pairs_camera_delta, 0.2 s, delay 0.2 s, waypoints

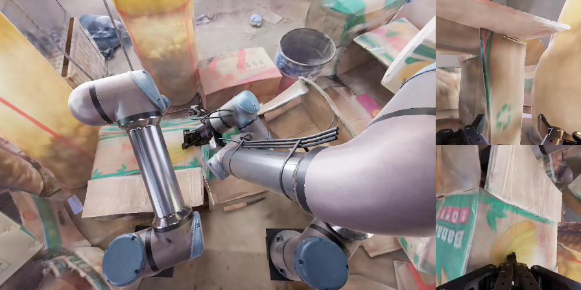R -129 2 694, -73 42 54, -65 -20 -73, 0. L -457 6 865, -54 79 -29, -84 -49 25, 81. Camera 941, -2 -43 -90

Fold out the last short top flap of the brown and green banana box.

R: position x=+2 y=+2 z=+3 rotation rx=-0.2 ry=+1.2 rz=-0.3 grip=+1 | L: position x=+2 y=+3 z=-4 rotation rx=-1.2 ry=-0.6 rz=+1.4 grip=-1
